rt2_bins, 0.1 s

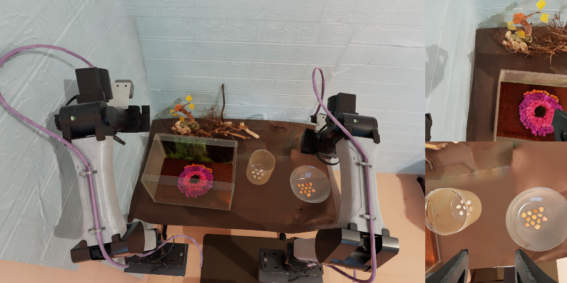R 297 -253 289, 36 4 -93, -15 -98 -10, 35. L 294 285 406, 63 5 -77, 7 -100 -1, 90. Camera -101 28 914, 55 3 -84, 6 -100 0

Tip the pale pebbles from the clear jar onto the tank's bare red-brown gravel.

0 130 131 125 133 133 120 155 129 128 136 128 123 130 0
